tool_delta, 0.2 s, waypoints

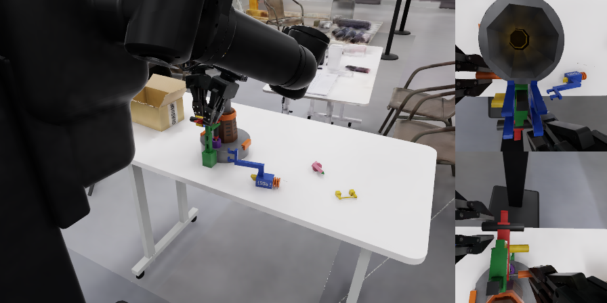R -51 438 904, -39 91 -16, 46 34 82, 25. L -93 474 1020, 4 89 -45, -45 -39 -81, 12. Camera 631, 0 52 85, 100 1 0

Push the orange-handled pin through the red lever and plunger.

R499499503496500499494 L507502498501501501488
